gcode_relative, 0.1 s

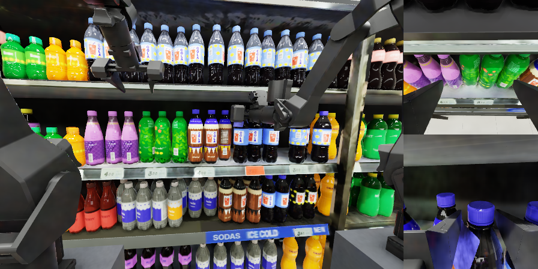R 451 -146 217, 97 25 7, 25 -97 0, 41. L 352 250 287, 77 1 -64, 1 -100 0, 86. Camera -134 77 194, 99 -8 -11, -8 -100 1

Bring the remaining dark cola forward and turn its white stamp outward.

T1 G91 G1 X0.0 Y0.1 Z0.0 A-0.2 B0.0 C-2.0 S40.4
